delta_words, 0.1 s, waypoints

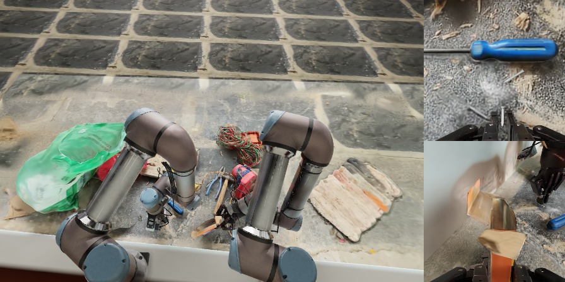R 42 1217 335, -71 64 -28, -36 0 93, 27. L -253 1286 385, 0 100 0, 76 0 -65, 14. Camera 1308, 1 82 57, 100 -2 0

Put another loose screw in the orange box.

R right 0 tipaway 0 close 27 L right 1 down 7 near 1 cw 1 open 1
